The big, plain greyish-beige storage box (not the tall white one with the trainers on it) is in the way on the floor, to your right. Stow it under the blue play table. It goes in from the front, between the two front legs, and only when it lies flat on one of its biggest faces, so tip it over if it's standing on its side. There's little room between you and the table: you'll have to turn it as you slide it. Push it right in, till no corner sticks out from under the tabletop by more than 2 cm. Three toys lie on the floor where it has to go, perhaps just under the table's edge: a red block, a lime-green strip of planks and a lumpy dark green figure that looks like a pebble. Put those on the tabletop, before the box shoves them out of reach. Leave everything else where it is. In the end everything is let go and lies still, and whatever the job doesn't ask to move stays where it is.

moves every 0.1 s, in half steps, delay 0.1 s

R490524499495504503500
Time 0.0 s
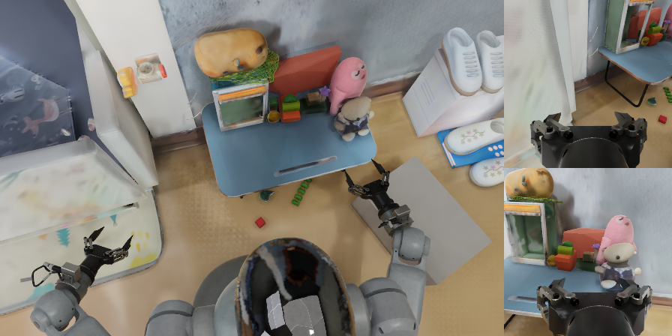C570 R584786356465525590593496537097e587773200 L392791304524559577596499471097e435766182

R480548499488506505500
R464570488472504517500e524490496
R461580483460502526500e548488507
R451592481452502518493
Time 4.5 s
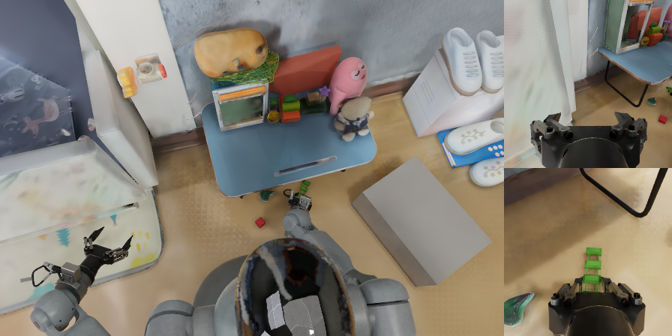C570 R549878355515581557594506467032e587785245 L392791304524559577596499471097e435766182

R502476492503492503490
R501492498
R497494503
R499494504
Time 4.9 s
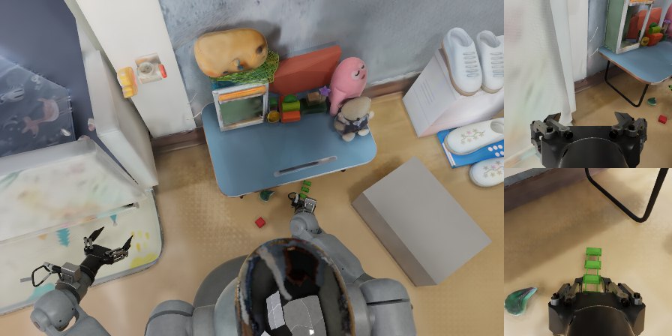C570 R550874353511580559596508472032e593783242 L392791304524559577596499471097e435766182

R499496504
R499496502
R499496502
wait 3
R502482484500492506490
R504464470501484513490
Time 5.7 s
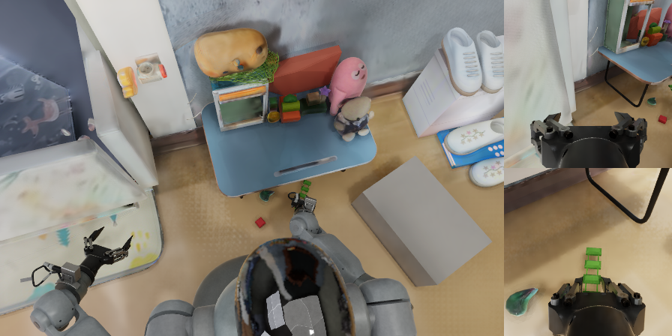C570 R549873353509580559596509474032e596782241 L392791304524559577596499471097e435766182

R514434448502472521490
R516410434502464530490
R522396435500464529490
R515388444501468527490
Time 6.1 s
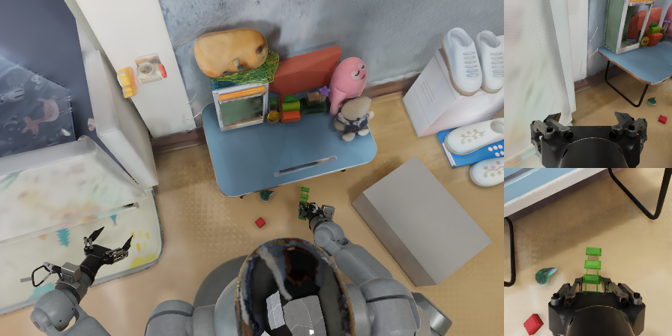C570 R549860340481580557596528494032e616770231 L392791304524559577596499471097e435766182

R503384459498478522490e585412477
R490384466493486517490e561426490
R473374486492494514490
R467378493492496508490
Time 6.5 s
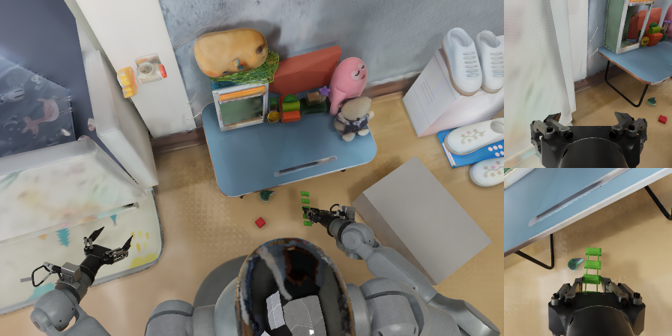C570 R548840331461577550590543505032e632754227 L392791304524559577596499471097e435766182

R456378511493502504490
R450382526493506502490e499516566
R440398552499508498490e480540598
R445422566501508490490
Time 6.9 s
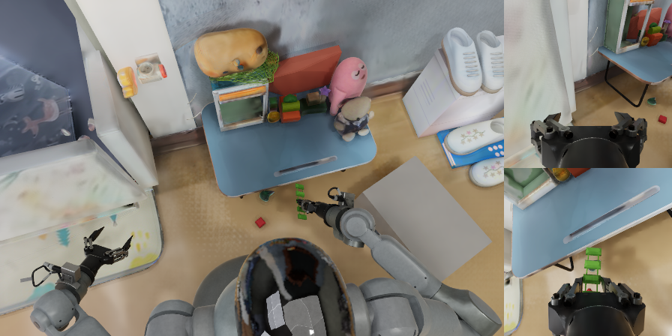C570 R540817332459580544589546499032e634753234 L392791304524559577596499471097e435766182

R435458586508508488490
R435486603513506483490e418558625
R433516602514500479490e424532627
R439528602516496473490
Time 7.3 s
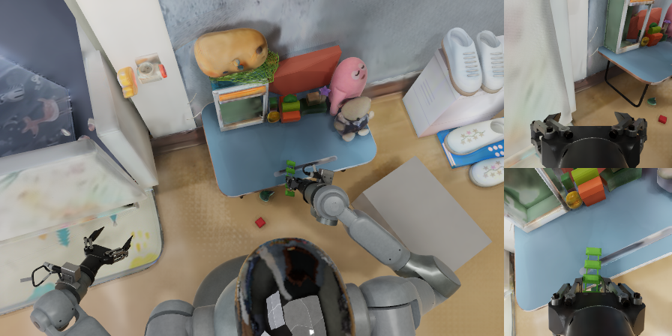C570 R529806353474581553594533496032e618767261 L392791304524559577596499471097e435766182

R428532590512490472490
R414524587511484474490e417498608
R408526579509480475490e425480610
R408534570507476473490
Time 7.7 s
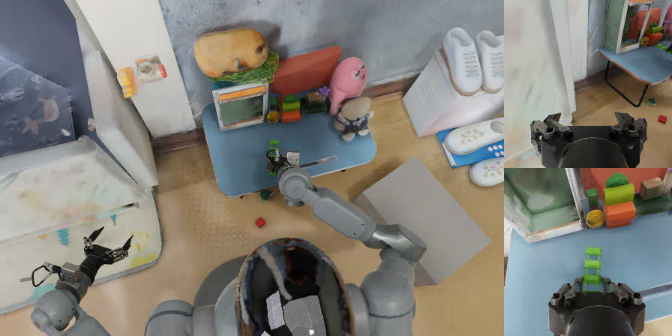C570 R515810373485579560599514506032e602769282 L392791304524559577596499471097e435766182

R430550545505478481490
R452560522501482488490
R483550508498490491490e503470536
R495528505e515464537
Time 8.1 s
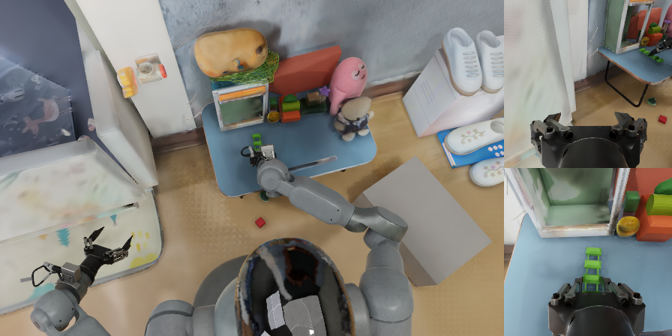C570 R502819381485579560598502521032e593766294 L392791304524559577596499471097e435766182

R505514504501498498526
R505512497501498498526
R502502501500500500522
R500500500500500500506
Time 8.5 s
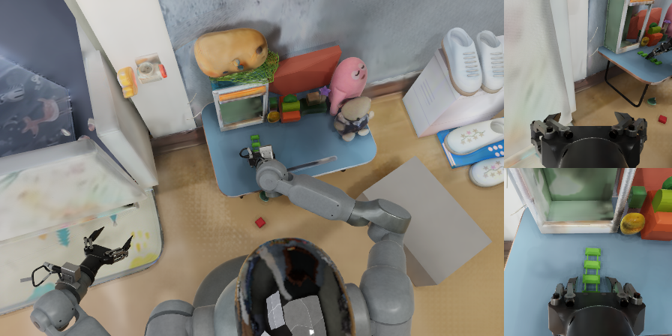C570 R502822382485579560597501522053e594762298 L392791304524559577596499471097e435766182

hold
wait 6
R502476492
R504452485
R505446460498496501500
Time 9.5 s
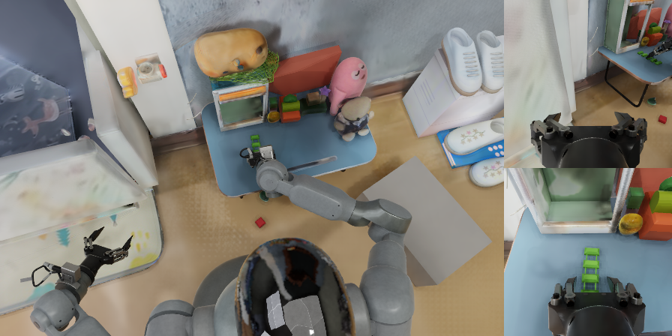C570 R503819381486579560598501522056e596761298 L392791304524559577596499471097e435766182

R509454438496494501500e544464512
R513482406496494501500e556468499
R520504387498494499500
R519532368494494500500
